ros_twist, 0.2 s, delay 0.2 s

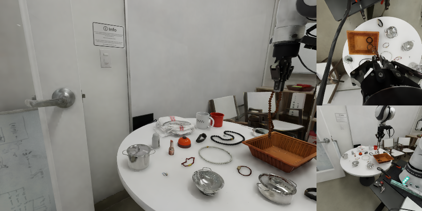R 457 -133 319, -2 3 -100, 37 93 2, 15. Camera 430 639 403, 61 -75 -25, -78 -63 1

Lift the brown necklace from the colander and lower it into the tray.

twist: {linear: {x: -0.016, y: -0.036, z: -0.137}, angular: {x: 0.00, y: 0.02, z: 0.03}}
gripper: {position: 0.000}
